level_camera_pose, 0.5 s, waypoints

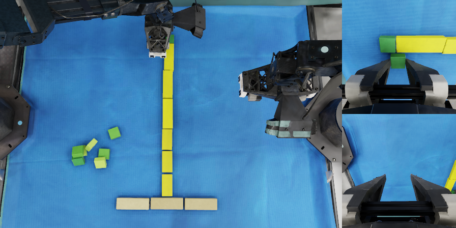R 229 636 198, 1 100 0, -100 1 1, 47. L -21 779 400, 0 100 0, -1 0 -100, 26. Camera 801, 2 97 23, 100 -2 0
R557659300501600500400501501047 L495695350500600500499500400026

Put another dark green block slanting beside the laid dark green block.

R557659300501600500400501501048 L494696351500600501499501400048
